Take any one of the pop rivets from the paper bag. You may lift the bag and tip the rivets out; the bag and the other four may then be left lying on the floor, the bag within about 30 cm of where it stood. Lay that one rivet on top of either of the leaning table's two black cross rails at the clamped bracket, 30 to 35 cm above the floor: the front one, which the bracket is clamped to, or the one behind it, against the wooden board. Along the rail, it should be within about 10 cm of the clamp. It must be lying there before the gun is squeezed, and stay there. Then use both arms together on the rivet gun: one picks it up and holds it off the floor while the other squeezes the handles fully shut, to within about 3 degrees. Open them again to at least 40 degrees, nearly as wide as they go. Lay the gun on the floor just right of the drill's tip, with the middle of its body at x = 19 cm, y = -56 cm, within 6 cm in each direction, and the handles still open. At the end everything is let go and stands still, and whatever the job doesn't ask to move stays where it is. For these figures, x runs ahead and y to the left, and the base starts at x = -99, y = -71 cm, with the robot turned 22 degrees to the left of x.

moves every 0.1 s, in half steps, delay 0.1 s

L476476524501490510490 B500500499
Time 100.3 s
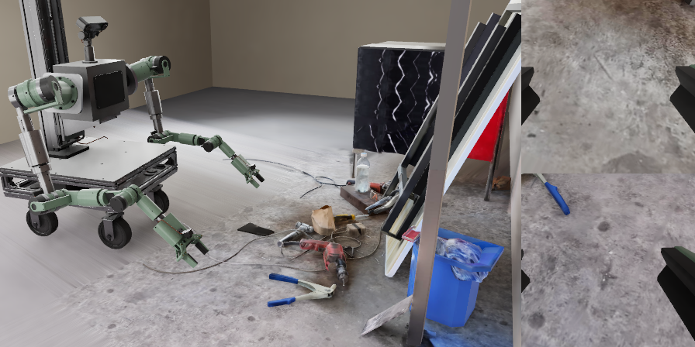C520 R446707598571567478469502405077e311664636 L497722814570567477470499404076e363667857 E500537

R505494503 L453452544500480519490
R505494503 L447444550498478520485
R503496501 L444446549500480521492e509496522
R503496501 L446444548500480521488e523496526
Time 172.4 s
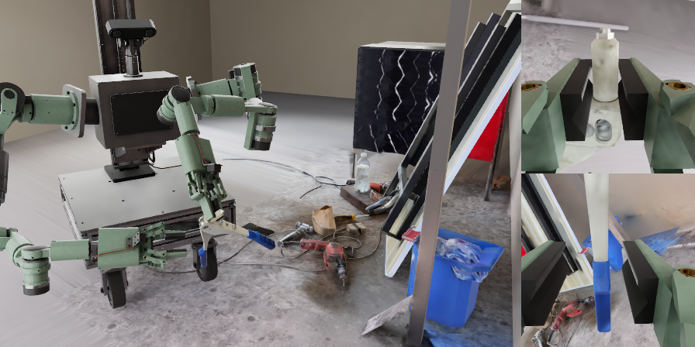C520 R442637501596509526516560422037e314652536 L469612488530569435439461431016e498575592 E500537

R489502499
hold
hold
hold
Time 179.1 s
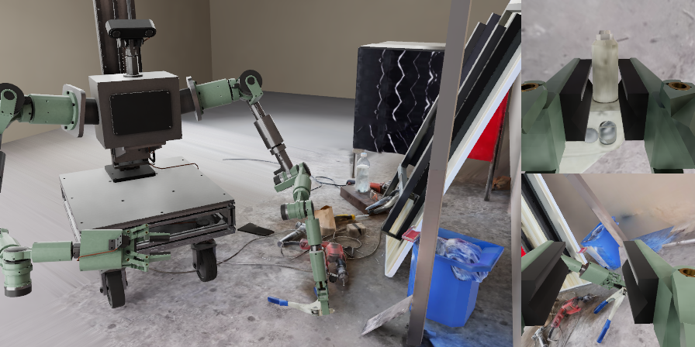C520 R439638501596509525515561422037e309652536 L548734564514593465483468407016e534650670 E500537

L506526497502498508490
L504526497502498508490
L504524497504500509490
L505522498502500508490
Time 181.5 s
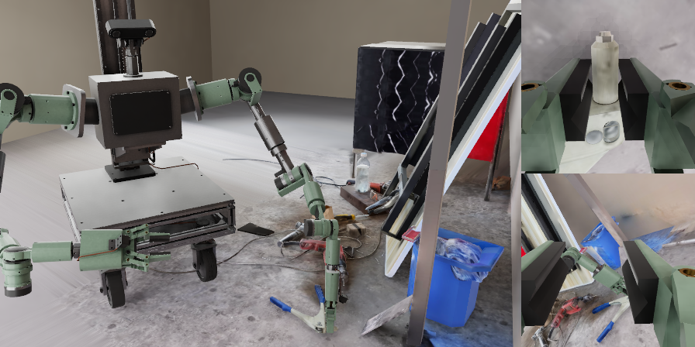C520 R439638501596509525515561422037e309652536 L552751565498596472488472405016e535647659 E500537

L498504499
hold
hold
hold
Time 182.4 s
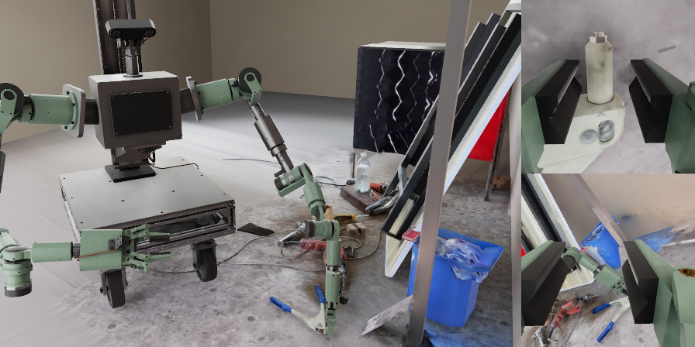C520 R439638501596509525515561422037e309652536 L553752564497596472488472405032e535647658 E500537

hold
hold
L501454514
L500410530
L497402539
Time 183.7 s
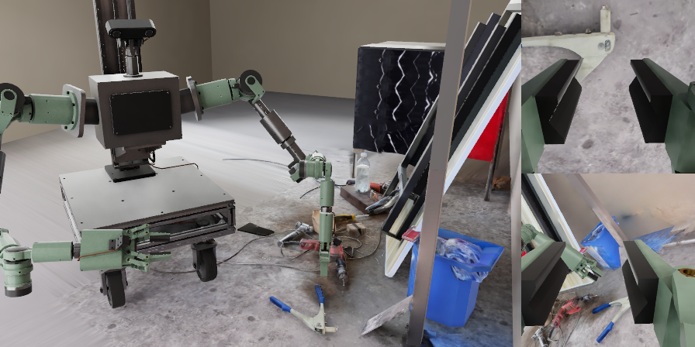C520 R439638501596509525515561422037e309652536 L547706579497596471488471405032e548641678 E500537

hold
hold
hold
hold
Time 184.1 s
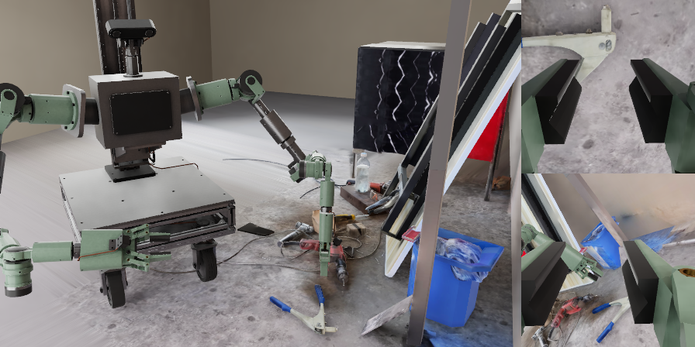C520 R439638501596509525515561422037e309652536 L547706579497596471488471405032e548641679 E500537

hold
hold
hold
hold
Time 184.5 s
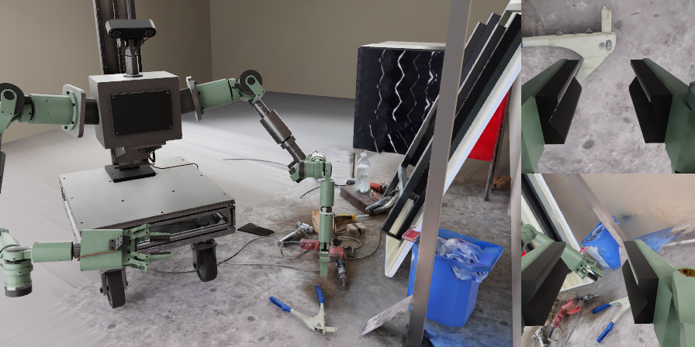C520 R439638501596509525515561422037e309652536 L547706579497596471488471405032e548641679 E500537

hold
hold
hold
hold
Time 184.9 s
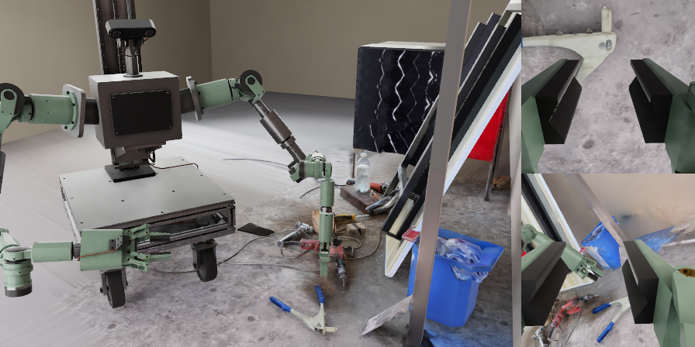C520 R439638501596509525515561422037e309652536 L547706579497596471488471405032e548641679 E500537

done
